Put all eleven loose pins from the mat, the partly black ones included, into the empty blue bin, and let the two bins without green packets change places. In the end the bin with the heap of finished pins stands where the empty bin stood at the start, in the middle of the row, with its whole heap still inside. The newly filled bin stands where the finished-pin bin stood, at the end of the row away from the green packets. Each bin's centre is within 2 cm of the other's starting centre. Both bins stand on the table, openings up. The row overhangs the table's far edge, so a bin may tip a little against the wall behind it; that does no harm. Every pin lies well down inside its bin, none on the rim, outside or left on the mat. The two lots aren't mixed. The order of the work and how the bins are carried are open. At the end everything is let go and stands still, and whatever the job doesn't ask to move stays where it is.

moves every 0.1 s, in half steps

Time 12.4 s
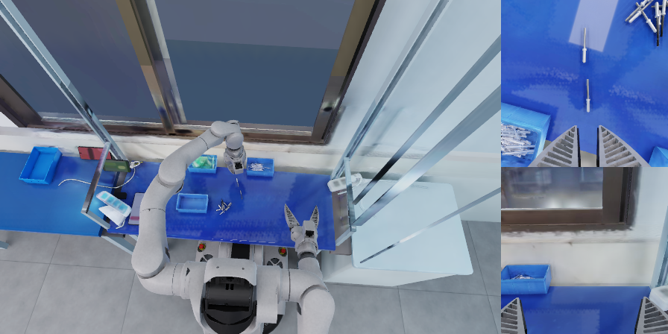C562 R558804364504539592600502495119e530757205 L485836420501600499403501475018e439718362

L504498500
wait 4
L502522490
L502544481
L495560478
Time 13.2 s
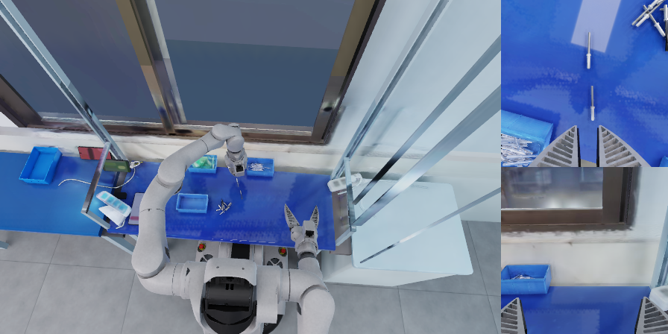C562 R558804364504539592600502495119e530757205 L487841418502600500403502476018e438720362

L495562478499498503500e506514499
L495552485e515510499
L503532496
L501516502
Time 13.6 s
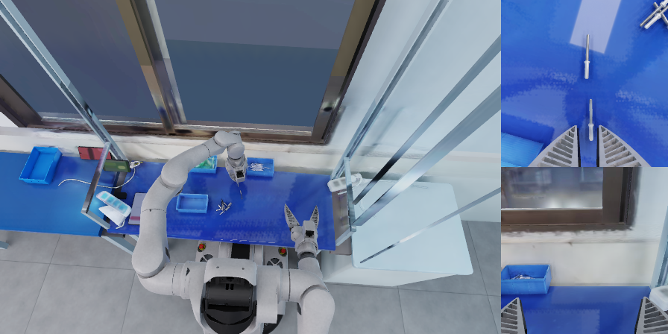C562 R558804364504539592600502495119e530757205 L487849415501600499403501475018e440722362

L496510497
L496504500
L494504501
L494504501
L495504498
L496504500
L496502500
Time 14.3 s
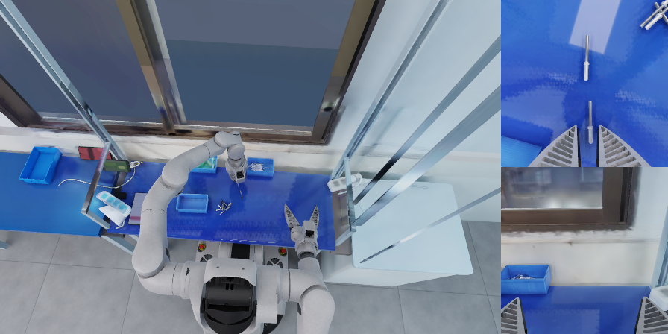C562 R558804364504539592600502495119e530757205 L487850415501600499403501475018e440723362

hold
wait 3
L500502500
L500506500
L500506500
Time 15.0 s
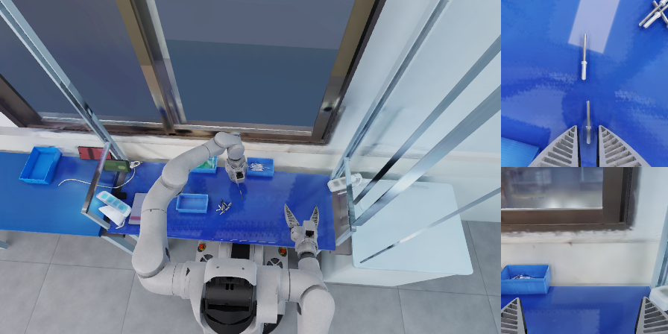C562 R558804364504539592600502495119e530757205 L486851415501600499403500475018e440723362

L501504502
L503504501
L502504499e513490498
L502504499e513488498
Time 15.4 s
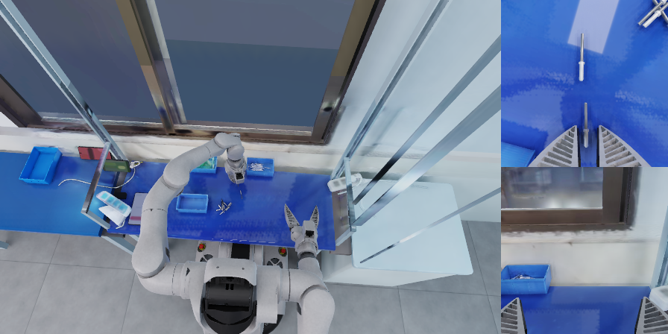C562 R558804364504539592600502495119e530757205 L486852415500600499403500475018e442723362

L500500500
L500500500
L500498500
hold
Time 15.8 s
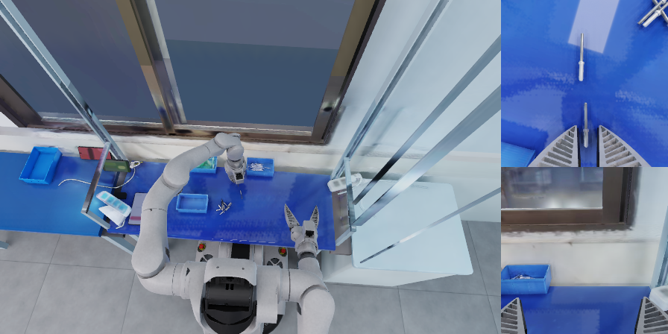C562 R558804364504539592600502495119e530757205 L486852415501600499403500475018e442722362

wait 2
L504500503
L506504504
L507504501500500500481
L507502496500500500481
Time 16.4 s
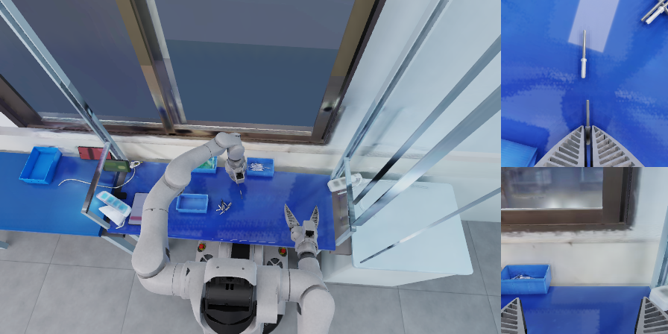C562 R558804364504539592600502495119e530757205 L486852416500600500403500475004e443723361

L504502498
hold
hold
L504484498
L502464499
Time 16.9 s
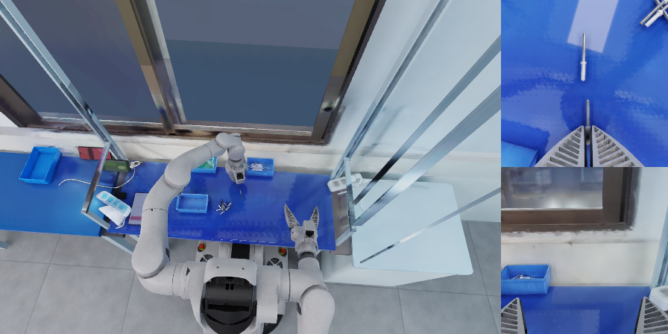C562 R558804364504539592600502495119e530757205 L486851415500600499403500475004e441721361

L487432491
L471410483
L446412473e418406492
L430424464502500499496e412408482
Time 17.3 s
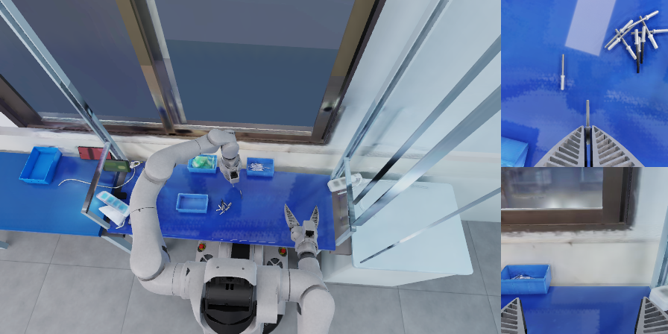C562 R558804364504539592600502495119e530757205 L478838408499600498403499476004e428708361

L417448455502502499496
L409476445
L401492442502502499496
L403492441
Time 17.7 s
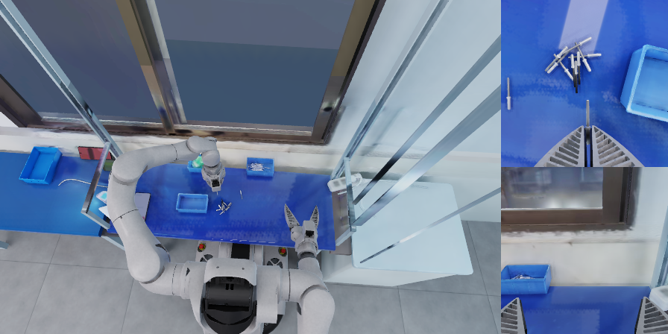C562 R558804364504539592600502495119e530757205 L459834396499600498402499478004e408699355

L406492442501502497496
L408492443
L427492454
L447492466504502498496
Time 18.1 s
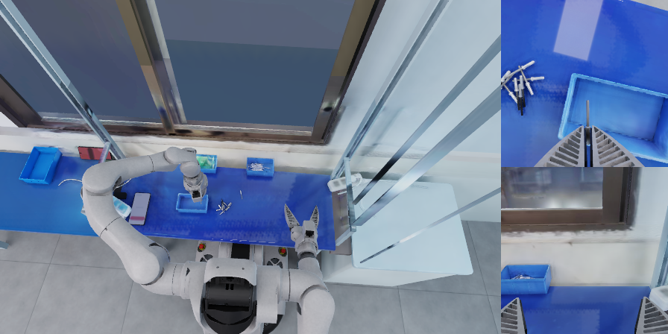C562 R558804364504539592600502495119e530757205 L442834384500600498402499479004e392697345

L475492486
L496492497
L502496504
L502498504
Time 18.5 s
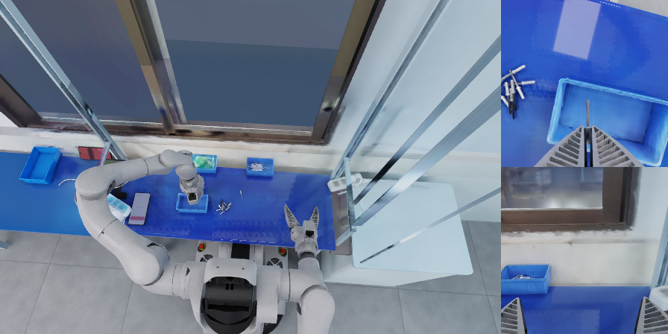C562 R558804364504539592600502495119e530757205 L440834383500600499402500479004e388697343

L500498504
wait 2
L501530502
L501560502
L497576495
L496576493
